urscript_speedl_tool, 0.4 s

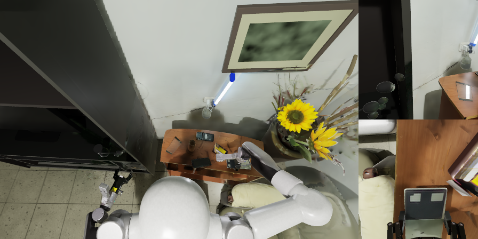R 346 1187 253, 0 100 0, 4 0 100, 63. L -345 1079 188, 30 25 92, 95 -3 -30, 69. Camera 1223, -2 90 44, 100 2 0

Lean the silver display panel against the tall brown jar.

speedl(in_tool([-0.017, 0.002, -0.029, -0.01, 0.15, 0.07]), a=5) # right
rq_move(65) # right
speedl(in_tool([0.000, 0.000, 0.000, 0.00, 0.00, 0.00]), a=5) # left
rq_move(0) # left
